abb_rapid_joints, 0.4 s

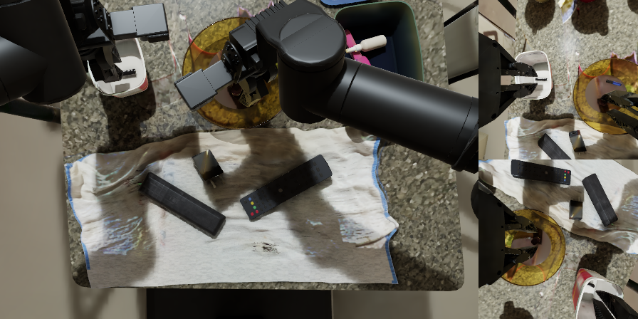R joints -75 -21 97 -84 -2 29 66, 458 3 39, -7 12 -99, 84 54 1, 39. L joints -97 37 -117 -94 42 56 -42, 481 223 72, 0 0 -100, -98 -18 0, 19. Camera 287 -3 857, 4 0 -100, 1 -100 0
T_ROB_R: MoveAbsJ [-74.9,-21.4,96.7,-84.1,-2.3,29.4,66.4], vmax, fine, tool0;
T_ROB_R: g_MoveTo 38.5;
T_ROB_L: MoveAbsJ [-96.8,37.0,-116.6,-93.7,41.7,56.4,-42.1], vmax, fine, tool0;
T_ROB_L: g_MoveTo 18.6;

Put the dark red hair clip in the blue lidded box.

T_ROB_R: MoveAbsJ [-73.2,-20.2,97.4,-81.2,-1.8,27.9,65.0], vmax, fine, tool0;
T_ROB_R: g_MoveTo 36.1;
T_ROB_L: MoveAbsJ [-106.2,44.6,-118.1,-101.7,38.1,57.5,-50.0], vmax, fine, tool0;
T_ROB_L: g_MoveTo 19.3;
